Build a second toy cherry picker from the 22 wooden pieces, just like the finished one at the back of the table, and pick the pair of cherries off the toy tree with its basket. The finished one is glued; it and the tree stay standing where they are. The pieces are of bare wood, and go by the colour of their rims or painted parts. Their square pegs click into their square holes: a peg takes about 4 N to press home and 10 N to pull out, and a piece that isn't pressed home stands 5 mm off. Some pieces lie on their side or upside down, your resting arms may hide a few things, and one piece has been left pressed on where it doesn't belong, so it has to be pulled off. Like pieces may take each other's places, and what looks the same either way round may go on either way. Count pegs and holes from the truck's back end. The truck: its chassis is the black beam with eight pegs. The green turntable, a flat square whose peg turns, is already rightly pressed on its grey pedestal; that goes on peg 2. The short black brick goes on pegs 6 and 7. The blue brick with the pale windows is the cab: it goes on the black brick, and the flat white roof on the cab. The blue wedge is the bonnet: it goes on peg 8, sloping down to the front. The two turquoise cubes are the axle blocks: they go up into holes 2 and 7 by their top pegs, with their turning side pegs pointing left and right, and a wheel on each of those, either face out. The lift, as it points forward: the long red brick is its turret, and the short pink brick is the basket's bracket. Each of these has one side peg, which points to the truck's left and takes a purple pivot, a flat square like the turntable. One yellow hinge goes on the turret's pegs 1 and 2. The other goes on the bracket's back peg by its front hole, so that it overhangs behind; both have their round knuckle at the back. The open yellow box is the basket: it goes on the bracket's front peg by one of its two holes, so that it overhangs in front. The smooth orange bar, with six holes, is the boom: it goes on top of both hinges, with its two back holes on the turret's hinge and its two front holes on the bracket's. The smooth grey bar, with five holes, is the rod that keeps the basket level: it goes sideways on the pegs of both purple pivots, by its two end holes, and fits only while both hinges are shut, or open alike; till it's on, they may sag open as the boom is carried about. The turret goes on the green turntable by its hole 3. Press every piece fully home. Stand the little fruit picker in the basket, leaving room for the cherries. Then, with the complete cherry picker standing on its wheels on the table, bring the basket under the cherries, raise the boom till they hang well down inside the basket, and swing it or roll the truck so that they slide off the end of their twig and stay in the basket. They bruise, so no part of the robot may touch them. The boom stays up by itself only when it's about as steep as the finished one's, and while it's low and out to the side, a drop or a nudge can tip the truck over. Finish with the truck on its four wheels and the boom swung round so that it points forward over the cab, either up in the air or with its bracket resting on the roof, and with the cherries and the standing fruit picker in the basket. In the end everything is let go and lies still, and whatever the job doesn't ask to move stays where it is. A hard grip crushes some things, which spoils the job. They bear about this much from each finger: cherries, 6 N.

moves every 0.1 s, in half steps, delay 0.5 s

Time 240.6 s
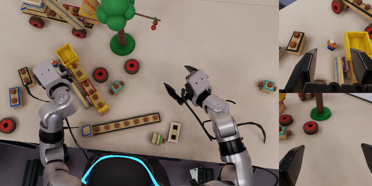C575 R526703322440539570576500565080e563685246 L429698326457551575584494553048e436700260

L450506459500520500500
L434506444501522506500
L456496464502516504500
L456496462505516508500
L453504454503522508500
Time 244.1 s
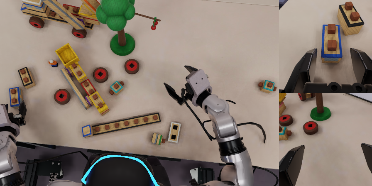C575 R526703322440539570576500565080e563685246 L398718304485549586598497519048e422695225

L500514518
L501512514
L501510514
L504508516
L504508516
L503506512
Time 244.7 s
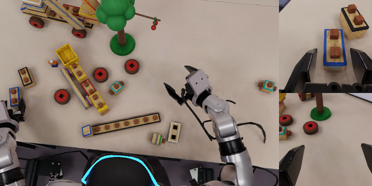C575 R526703322440539570576500565080e563685246 L396720308484548586598498519048e422696228

L503506510
L505502508500502502460
L507502505500502502460
L506500503500502500465
L506500503500502500469
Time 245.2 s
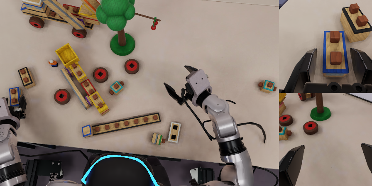C575 R526703322440539570576500565080e563685246 L396722311484548586598498519048e422696231

L506500503500502500469
L506500503500502500469
L506500503
L504500504
hold
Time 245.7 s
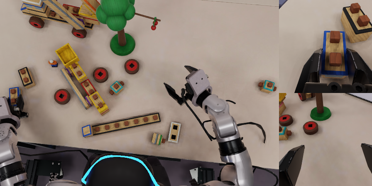C575 R526703322440539570576500565080e563685246 L396722311484548586598499519031e422697232

hold
hold
hold
L508462515503494506490
L515426533503486512490
L530412555508480521490
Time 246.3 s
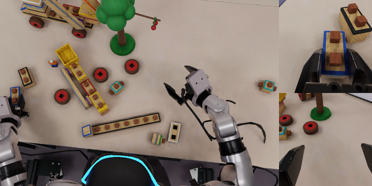C575 R526703322440539570576500565080e563685246 L397722312485548586598499518031e422697233

L535422565511474525490
L529462549506478521490
L519492530502484516490
L510506517499488512490
L510504517501492508490
L508502515501492508490
L508500515503494508490
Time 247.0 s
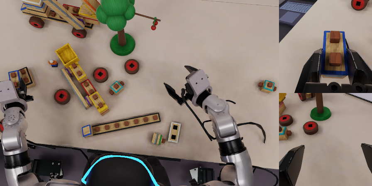C575 R526703322440539570576500565080e563685246 L402707323467540586594511531031e423697240

L508500515503494508490
L507500513503494506490
L505498510
L503498506
L502496504
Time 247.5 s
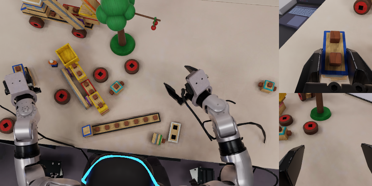C575 R526703322440539570576500565080e563685246 L404708326459538583591517537031e425699246

L502496504
L502496504
L502496504
L502496502
hold
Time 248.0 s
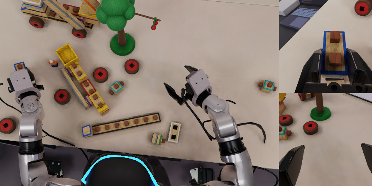C575 R526703322440539570576500565080e563685246 L405709328456537582590519539031e427700248

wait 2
L502504500502498502490
L506510499504496504490
L504510500
L500514498
L498516498
L500516496
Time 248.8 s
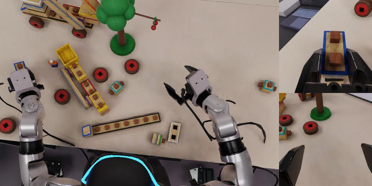C575 R526703322440539570576500565080e563685246 L405708328455536582590520540031e427700248

L500512496
L500508496
L500506498
L500506498
L498506500
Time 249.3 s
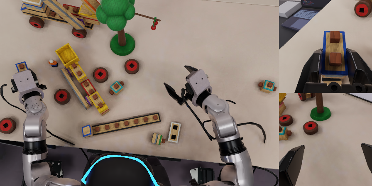C575 R526703322440539570576500565080e563685246 L406710328454533582589520542031e428701247

L498504500
L496504504
L497502506
L495504507496500498490
L495504507494500497490
L492508505483498492490
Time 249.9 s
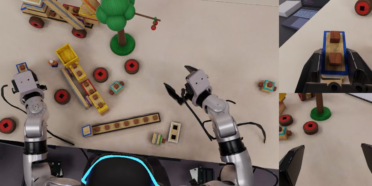C575 R526703322440539570576500565080e563685246 L406711328454534582589520542031e428701247

L490510503475496486490
L487510495477496488490
L485508491485496493490
L489506493494498497490
L494502497
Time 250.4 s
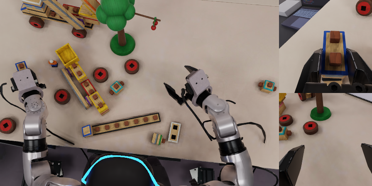C575 R526703322440539570576500565080e563685246 L405711330454537581589521542031e428700249

L494502497503500488490
L493504495508500477490
L492506497513500469490
L492508499515500466490
L496508500510500477490
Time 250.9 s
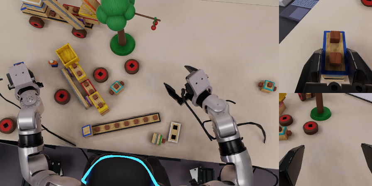C575 R526703322440539570576500565080e563685246 L403712329454546576589521541031e427698252

L502506500505500487490
L504506500499502494490
L504506500
L504506500
L504506498
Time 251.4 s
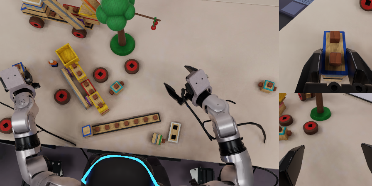C575 R526703322440539570576500565080e563685246 L401713329462547580590502543031e427698251

L504506498
L504506498
L504506498
L504506500
L502504500
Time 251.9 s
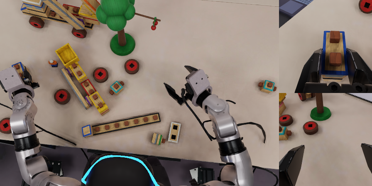C575 R526703322440539570576500565080e563685246 L401713329462547580591500542031e427699251

L502504500
L502504498
L502504498
L502508498
L502512498496498498490
L502516496
L504520496494498497490
L504520496494498497490
L503526494492500497490
L503526494492500497490
L505528493490500497490
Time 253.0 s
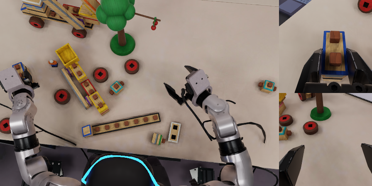C575 R526703322440539570576500565080e563685246 L401713329463548580591499542031e427698251

L503528492490498497490
L503530492490498497490
L505534489489498495490
L505534489489498495490
L507534489487498495490
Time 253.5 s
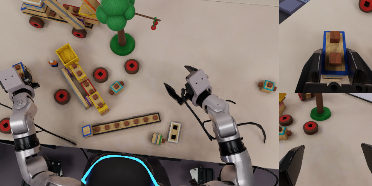C575 R526703322440539570576500565080e563685246 L401714329463548580590498543031e427699251

L507540489485498495490
L507544487485500495490
L507546485485500495490
L508550483483500494490
L508554483481500494490
